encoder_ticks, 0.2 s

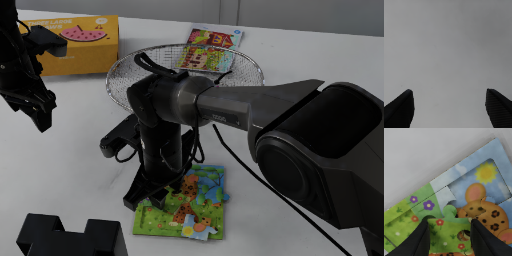R joints 52 125 -90 1 59 -13, 271 29 19, 0 0 -100, 89 -46 0, 39. L joints -6 105 -74 -1 64 26, 344 271 100, -1 0 -100, -53 -85 1, 69. Camera -116 -72 616, 67 10 -74, 14 -99 0
2638,3474,1028,2063,2719,1900,39,1976,3238,1203,2034,2780,2343,69

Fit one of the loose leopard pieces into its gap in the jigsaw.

2638,3464,1019,2063,2737,1900,34,1976,3238,1203,2034,2780,2343,70
